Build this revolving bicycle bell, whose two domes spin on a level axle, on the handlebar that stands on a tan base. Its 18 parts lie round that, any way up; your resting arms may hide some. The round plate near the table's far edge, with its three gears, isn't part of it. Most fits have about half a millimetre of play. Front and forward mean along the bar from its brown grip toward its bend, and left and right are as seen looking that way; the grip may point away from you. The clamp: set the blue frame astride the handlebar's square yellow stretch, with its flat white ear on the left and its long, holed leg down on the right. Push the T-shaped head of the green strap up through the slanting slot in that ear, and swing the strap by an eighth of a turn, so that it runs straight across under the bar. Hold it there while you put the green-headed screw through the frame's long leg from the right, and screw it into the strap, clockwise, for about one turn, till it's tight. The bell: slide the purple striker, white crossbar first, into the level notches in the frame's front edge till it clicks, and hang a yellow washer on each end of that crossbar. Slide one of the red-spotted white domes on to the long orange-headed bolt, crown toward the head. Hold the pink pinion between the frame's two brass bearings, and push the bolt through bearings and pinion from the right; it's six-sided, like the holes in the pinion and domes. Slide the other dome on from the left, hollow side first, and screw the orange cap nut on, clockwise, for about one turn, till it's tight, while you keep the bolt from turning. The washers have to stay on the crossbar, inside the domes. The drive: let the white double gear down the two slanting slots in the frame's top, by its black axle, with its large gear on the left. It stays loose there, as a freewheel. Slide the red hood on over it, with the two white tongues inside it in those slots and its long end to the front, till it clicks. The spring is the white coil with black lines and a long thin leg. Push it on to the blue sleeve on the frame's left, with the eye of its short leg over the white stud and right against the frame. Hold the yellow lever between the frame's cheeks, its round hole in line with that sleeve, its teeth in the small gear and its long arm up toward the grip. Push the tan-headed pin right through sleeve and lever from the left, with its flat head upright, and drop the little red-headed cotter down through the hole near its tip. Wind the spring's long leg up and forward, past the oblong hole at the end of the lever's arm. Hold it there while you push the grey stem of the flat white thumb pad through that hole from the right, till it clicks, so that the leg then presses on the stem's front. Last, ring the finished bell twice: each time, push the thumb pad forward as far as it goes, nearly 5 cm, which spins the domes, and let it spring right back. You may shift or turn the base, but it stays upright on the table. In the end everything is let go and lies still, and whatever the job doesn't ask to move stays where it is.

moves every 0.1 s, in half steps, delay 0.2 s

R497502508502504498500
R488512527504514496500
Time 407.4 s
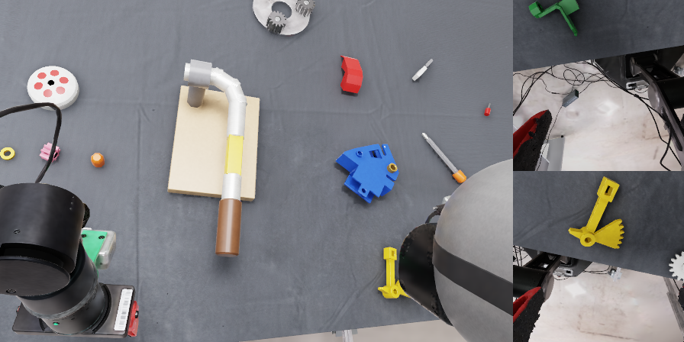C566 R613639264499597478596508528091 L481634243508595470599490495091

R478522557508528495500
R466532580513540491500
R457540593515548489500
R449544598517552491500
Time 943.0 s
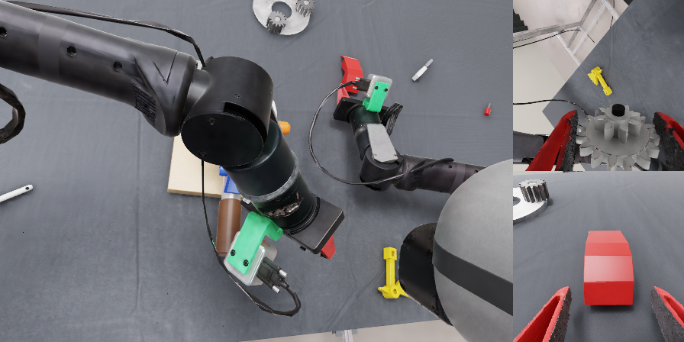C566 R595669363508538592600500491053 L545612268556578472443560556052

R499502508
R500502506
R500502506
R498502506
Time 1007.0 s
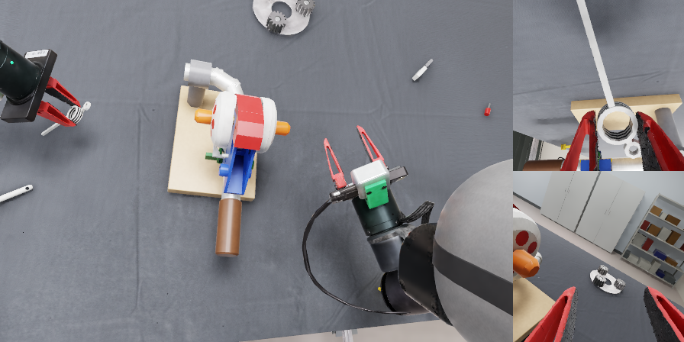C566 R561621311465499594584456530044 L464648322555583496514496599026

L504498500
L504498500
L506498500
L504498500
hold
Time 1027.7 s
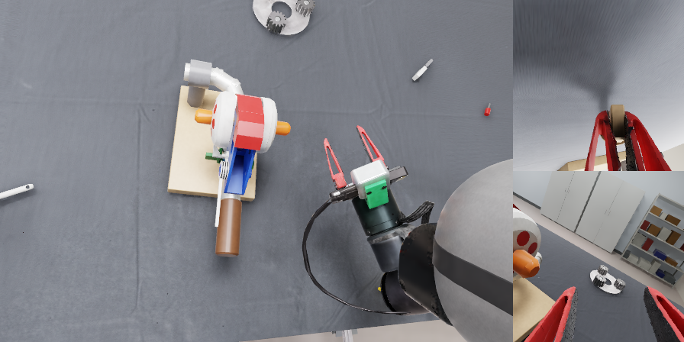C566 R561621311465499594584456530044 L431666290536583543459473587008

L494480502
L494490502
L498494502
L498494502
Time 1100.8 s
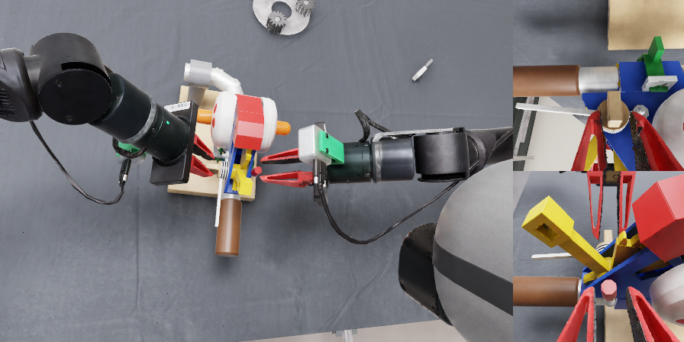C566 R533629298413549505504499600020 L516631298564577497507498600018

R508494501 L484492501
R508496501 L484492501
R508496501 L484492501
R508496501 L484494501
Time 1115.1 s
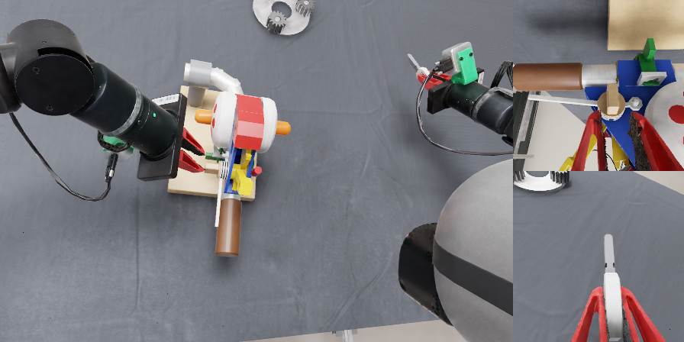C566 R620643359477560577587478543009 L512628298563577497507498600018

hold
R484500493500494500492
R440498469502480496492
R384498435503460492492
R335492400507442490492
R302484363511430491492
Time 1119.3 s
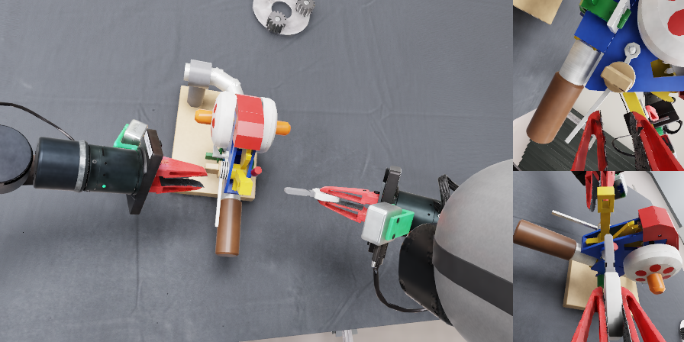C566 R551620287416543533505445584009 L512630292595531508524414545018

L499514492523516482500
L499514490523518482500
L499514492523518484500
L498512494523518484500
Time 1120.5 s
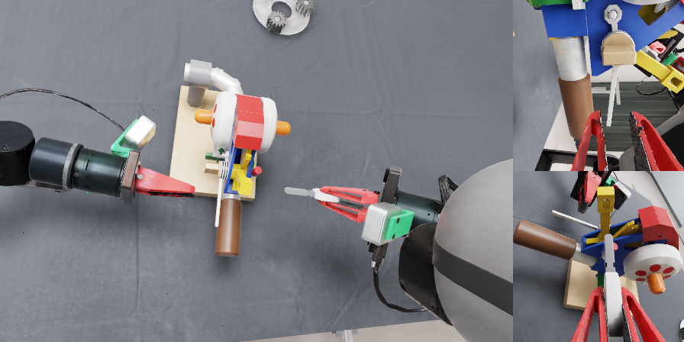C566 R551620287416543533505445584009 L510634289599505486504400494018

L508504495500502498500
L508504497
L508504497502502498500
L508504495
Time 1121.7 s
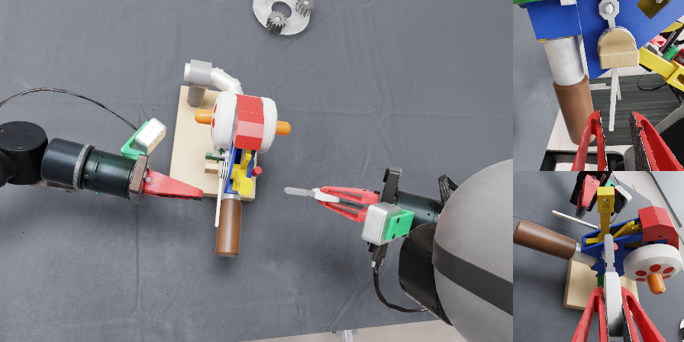C566 R551620287416543533505445584009 L513634287598503482501401489018

L502504498
L502504496
L502504496
L502504498
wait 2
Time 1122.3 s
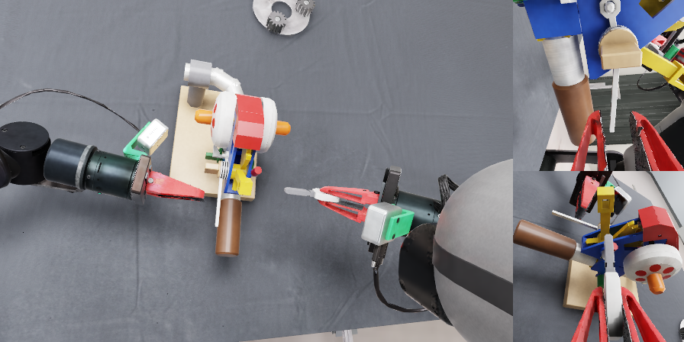C566 R551620287416543533505445584009 L513634287598503482501401489018

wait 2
L504500498
L510500497500500498500
L514498497
L514498497
L512496499
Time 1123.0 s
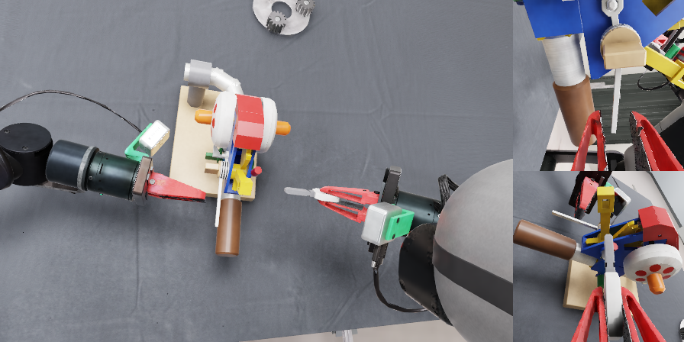C566 R551620287416543533505445584009 L514635287598502481500401489018

L512496499
L512498497500502498500
L508498499
L508498499
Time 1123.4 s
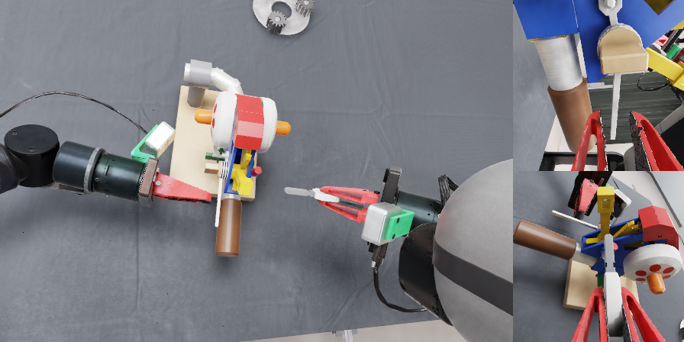C566 R551620287416543533505445584009 L516634286598501481499401489018

L506500500
L506500500
L508500499
L508500499
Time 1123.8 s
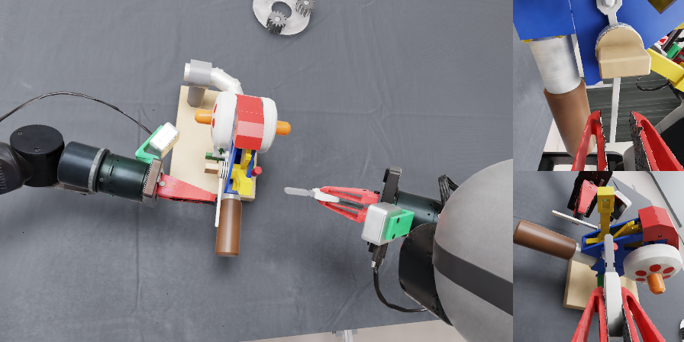C566 R551620287416543533505445584009 L517634286598501480498401489018

L508500499
L506500498
L506500498
L506500498
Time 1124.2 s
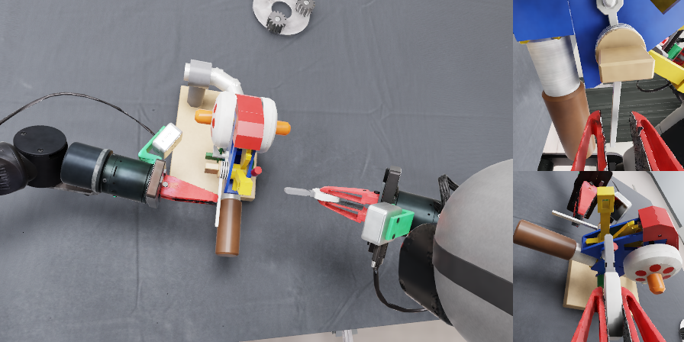C566 R551620287416543533505445584009 L518634286598501481498401489018

L508500499
L508500499
L508500499
L508500499
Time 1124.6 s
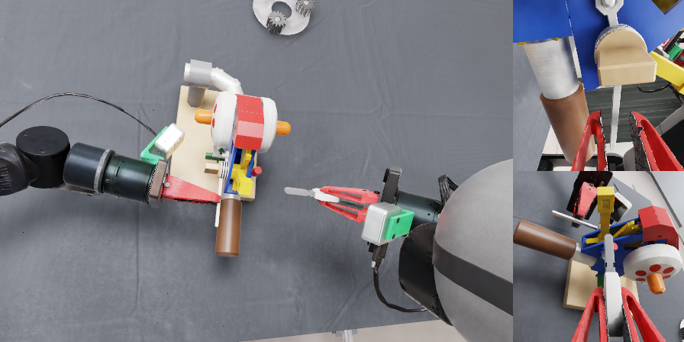C566 R551620287416543533505445584009 L519634286598501481498401489018

L506500498
L504500498
hold
hold
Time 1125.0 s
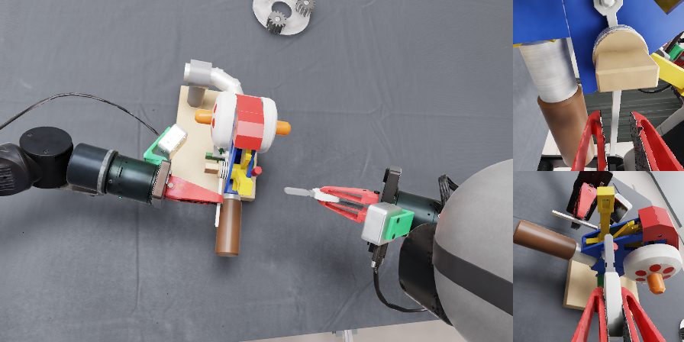C566 R551620287416543533505445584009 L520634286598501481498401489018

hold
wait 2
L500500500498500500481
L500500500498500500481
L500500500500500500493
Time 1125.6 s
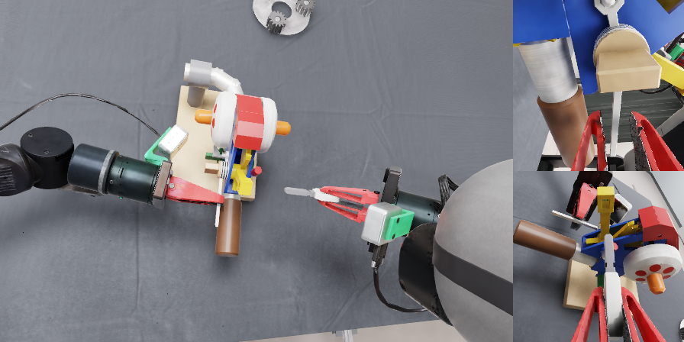C566 R551620287416543533505445584009 L520634286598501481499401489007

hold
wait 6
R500502502 L498492500486500501497
R498502504 L496482502470500502497
R496500502 L496478502466500501497
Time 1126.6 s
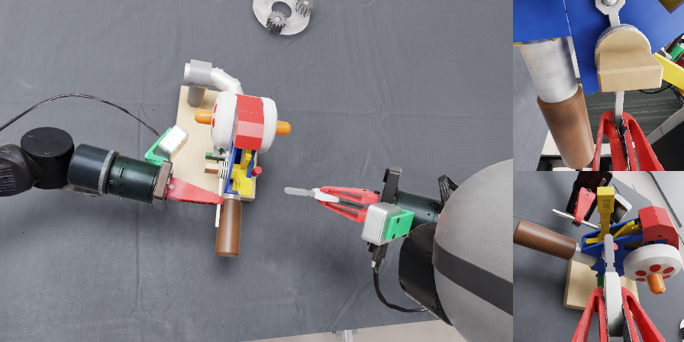C566 R551620287416543533505445584009 L520634286598501481499400493003

R492500503 L498480504466500499497
R490500503 L500480504464498499497
R488500503 L500482506464498501497
R486500503502500500492 L500480506464500501497
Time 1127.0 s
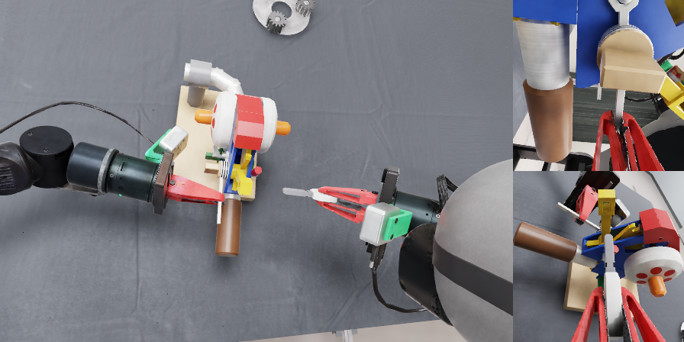C566 R550620287416543533505445584009 L520631286598497481500402519003

R484500503 L500480506466500501497
R482500503 L499482510466498501497
R482498501 L499482510464498501498
R482498501 L499482510464498501498
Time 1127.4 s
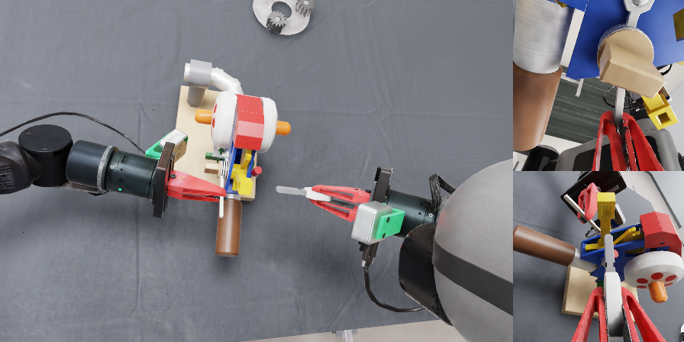C566 R547620288416543533505445583009 L520628287598494482502410543003

R482498503 L499484510466498499498
R488498503 L499488508480498499498
R488498503 L499490510480498501498
R490500503 L499486512474500500498
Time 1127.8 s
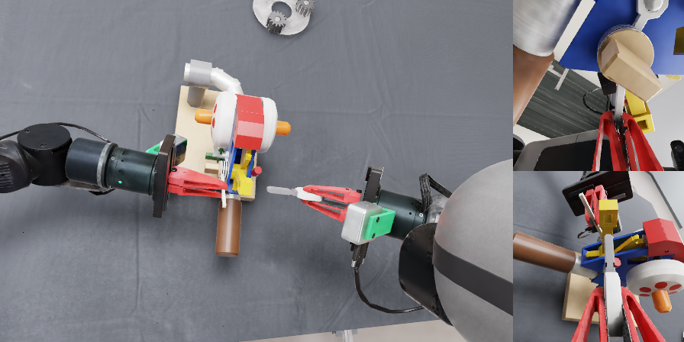C566 R545620287416543533504445583009 L521626288598491484503420560003

R490500503 L501488510478500500498
R490500503 L499490510480498501498
R492500503 L499490510478498500498
R492498503 L499492510480498501498
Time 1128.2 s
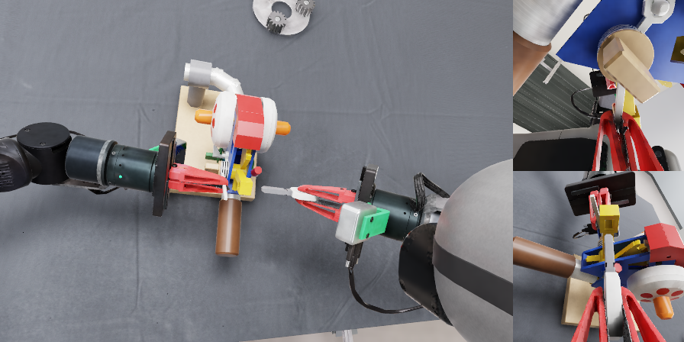C566 R543620287416543533504445583009 L521624289598490486503431573003

R494498504 L499492510484498501498
R496500504 L499494510484498501498
R496500504 L499494510486498499498
R496500504502500500492 L499494510486498499498
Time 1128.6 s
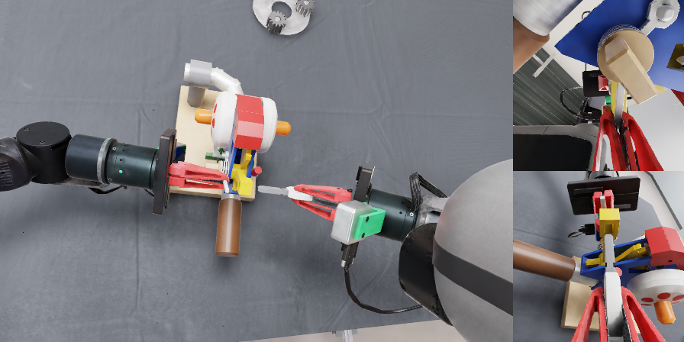C566 R542620287416542533504445583009 L521623290599489487504441580003

R496500504 L499494510486498501498
L499494510488498499498
R498500502 L499496510488498499498
L499494508490498499498
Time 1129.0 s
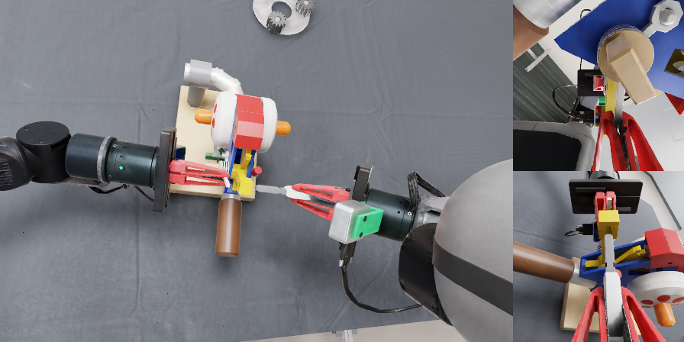C566 R541620288415542533505445583009 L521623291599488488504447585003

L499494510490498499498
R498500502 L499494510488498501498
L499494510486500501498
L499496510486498501498
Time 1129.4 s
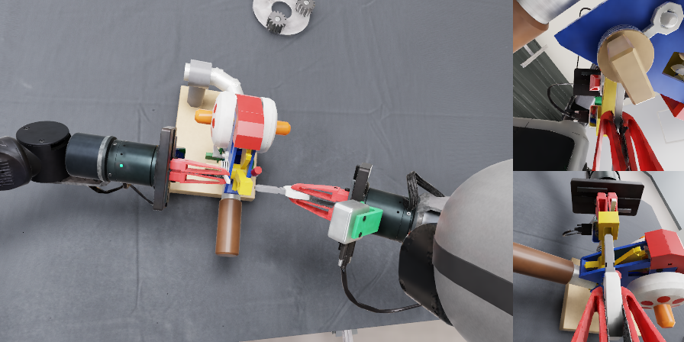C566 R541620288416542533505445583009 L521622292599488489504453588003

L499496510488498499498
L499496510486498499498
R500500502 L499494510490498499498
L499496508
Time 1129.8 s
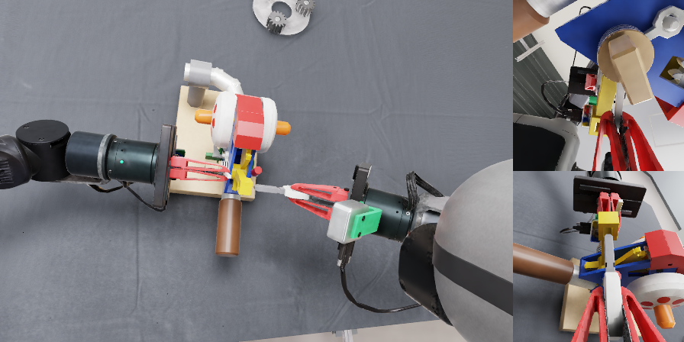C566 R541620288415542533505444583009 L521622293599487490504460592003

L500496506
L500496506
L500498506
L500498506
L500498506
L500498504
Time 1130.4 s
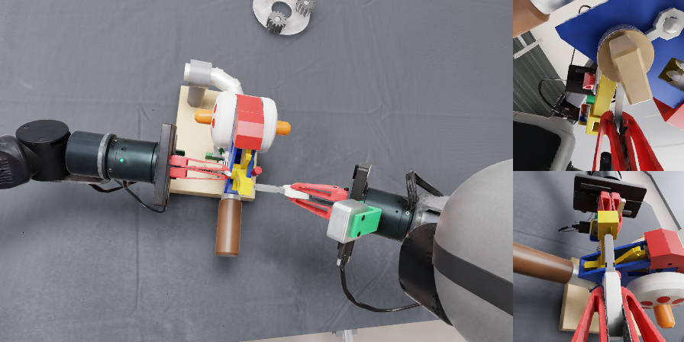C566 R541620288416542533505444583009 L521622293599487490504461592003

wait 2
R496500500
R492500499
R492498499
R492498497
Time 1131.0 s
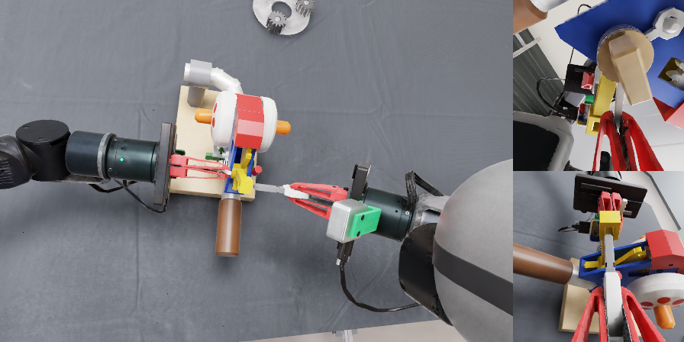C566 R540620288416542533505444583009 L521621293599487491504462592003

R494500500
R494500500
R494500500
R494500500
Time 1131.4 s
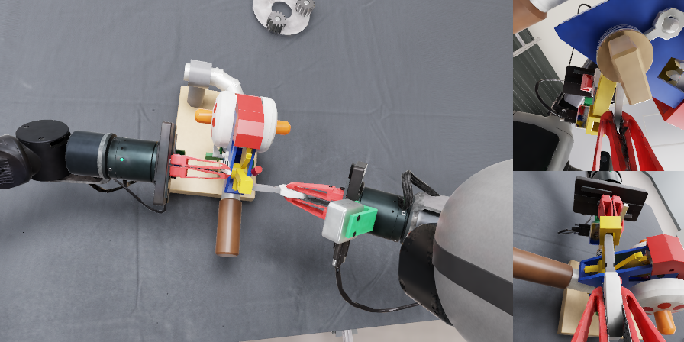C566 R539620288415542533504444583009 L521621293599487491504462593003

R494500500
R494500500
R494500500
R494500502
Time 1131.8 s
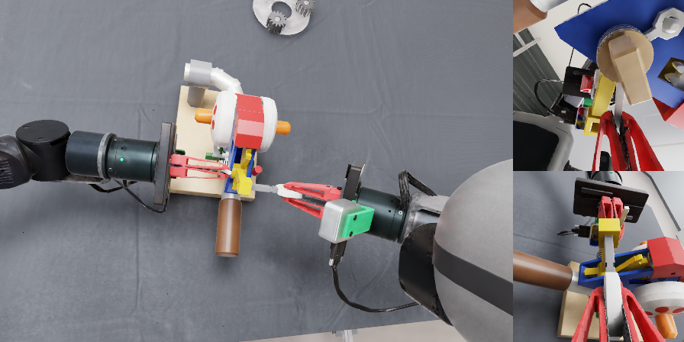C566 R538620288415542533504444583009 L521621293599487491504462593003

R496500502
R496500500
R494500500
R494500500
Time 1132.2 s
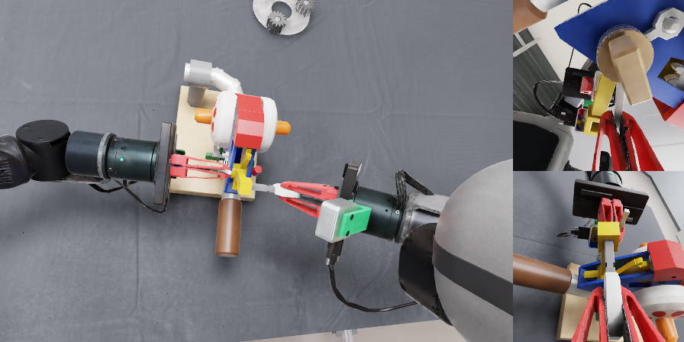C566 R537620288415542533504444583009 L521621293599487491504462593003

hold
hold
hold
hold
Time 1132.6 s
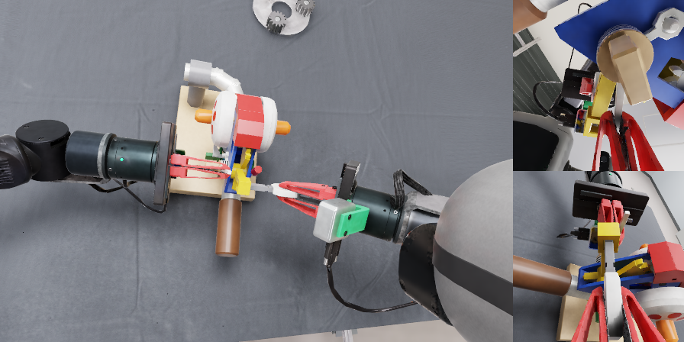C566 R536620288415542533504444583009 L521621293599487491504462593003

hold
hold
R496500500
R494500500
R492500499
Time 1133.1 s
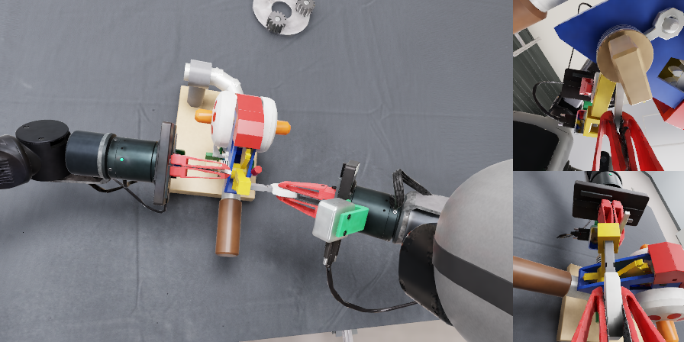C566 R536620288415542533505444583009 L521621293599487491504462593003

R492500499
R494500500
R494500500
R494500500
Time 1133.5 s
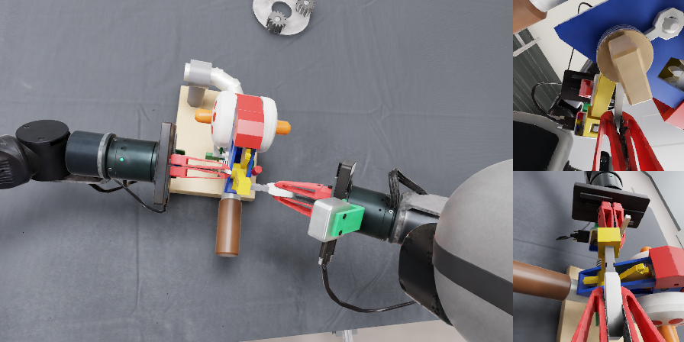C566 R535620288415542533505444583009 L521621293599487491504462593003

R494500500
R494500500
hold
R496500500
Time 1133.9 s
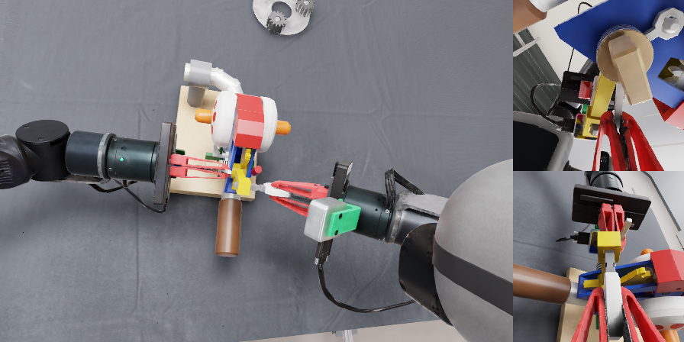C566 R533620288415542533505444583009 L521621293599487491504462593003

R496500500
R494500500
R494500500
R496500500
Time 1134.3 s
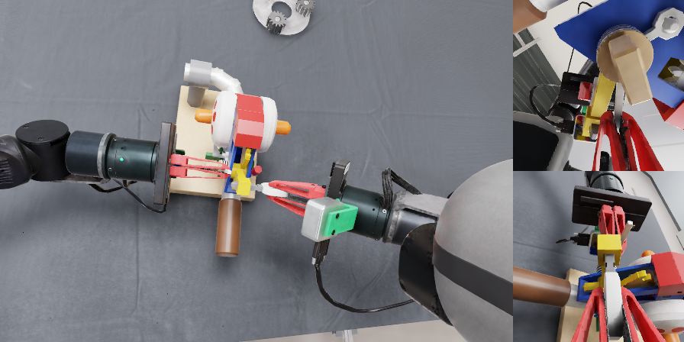C566 R533620288415542533505444583009 L521621293599487491504462593003

R496500500
hold
hold
hold
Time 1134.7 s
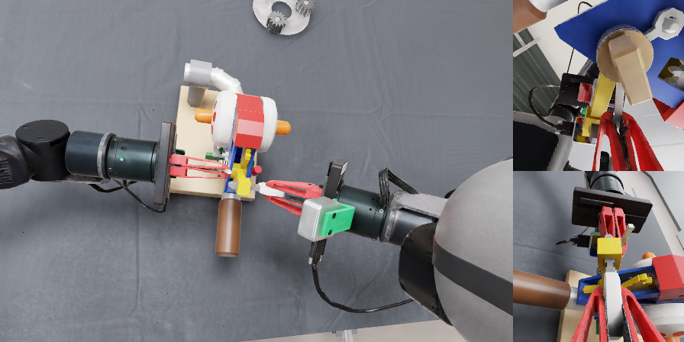C566 R532620288415542533505444583009 L521621293599487491504462593003

hold
R498500500
R494500502
R492500501
R492500499
R494500500
